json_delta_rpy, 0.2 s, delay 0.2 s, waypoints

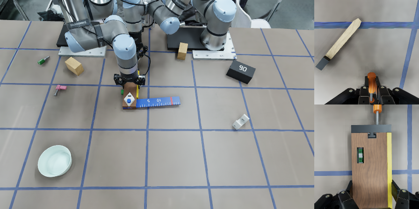R 334 -84 21, -12 1 -99, -1 100 1, 71. L 169 -71 25, 26 1 -97, 0 100 1, 14. Camera 891 -2 803, -51 5 -86, 1 100 5

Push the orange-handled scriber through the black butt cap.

{"right": {"rotation": {"roll": -0.4, "pitch": -0.1, "yaw": -0.7}, "grip": 0.35}, "left": {"position": {"x": 13.3, "y": 0.7, "z": -0.1}, "rotation": {"roll": -0.8, "pitch": 0.2, "yaw": -0.1}, "grip": 0.00}}
